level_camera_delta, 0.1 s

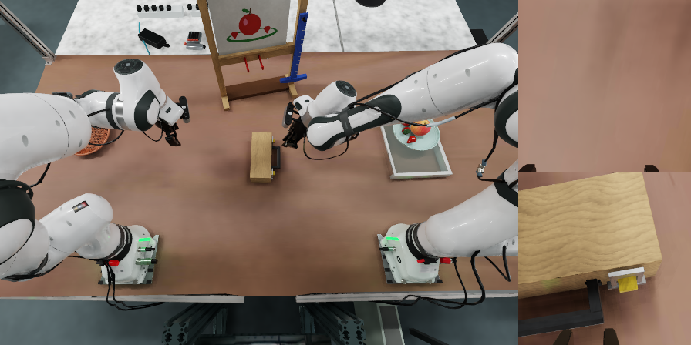R 101 839 461, -42 91 1, 16 6 99, 23. L -338 775 455, 0 100 0, 23 0 -97, 71. Camera 928, -1 93 36, 100 1 0

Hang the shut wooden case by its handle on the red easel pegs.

R496504493490515494501 L500500500500500500499
